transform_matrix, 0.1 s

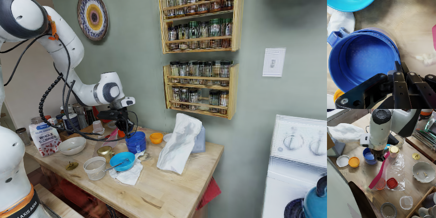R 517 41 74, 6 -11 -99, 0 99 -11, 4. Camera -69 -608 546, 77 53 -37, 54 -84 -8
matrix: -0.998 0.004 0.056 0.517 -0.002 0.994 -0.109 0.041 -0.056 -0.109 -0.993 0.074; gripper: 0.004

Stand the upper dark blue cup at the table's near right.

matrix: -0.999 0.003 0.051 0.516 -0.002 0.994 -0.109 0.042 -0.051 -0.109 -0.993 0.115; gripper: 0.000
